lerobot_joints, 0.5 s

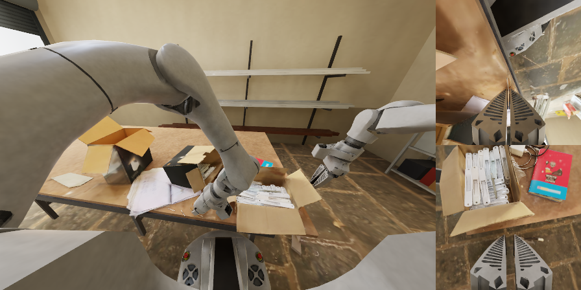R joints 67 -78 -168 -97 30 -22 61, 212 -444 122, 13 18 -98, 94 -33 6, 21. L joints -31 -15 137 -110 -82 66 -14, 139 142 18, 25 49 -83, -89 46 0, 4. Base. Camera -242 24 566, 89 1 -45, 1 -100 0
{"right_j1.pos": 67.3, "right_j2.pos": -78.4, "right_j3.pos": -167.7, "right_j4.pos": -97.3, "right_j5.pos": 30.0, "right_j6.pos": -22.4, "right_j7.pos": 61.3, "right_grip.pos": 17, "left_j1.pos": -30.7, "left_j2.pos": -15.4, "left_j3.pos": 136.9, "left_j4.pos": -110.1, "left_j5.pos": -82.3, "left_j6.pos": 66.2, "left_j7.pos": -13.9, "left_grip.pos": 3, "forward.pos": 0.0, "left.pos": 0.0, "turn_left.pos": 0.0}

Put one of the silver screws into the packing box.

{"right_j1.pos": 67.3, "right_j2.pos": -78.4, "right_j3.pos": -167.7, "right_j4.pos": -97.3, "right_j5.pos": 30.0, "right_j6.pos": -22.4, "right_j7.pos": 61.3, "right_grip.pos": 18, "left_j1.pos": -32.6, "left_j2.pos": -15.6, "left_j3.pos": 134.7, "left_j4.pos": -111.0, "left_j5.pos": -83.5, "left_j6.pos": 67.1, "left_j7.pos": -14.5, "left_grip.pos": 0, "forward.pos": -0.1, "left.pos": 0.0, "turn_left.pos": 0.0}
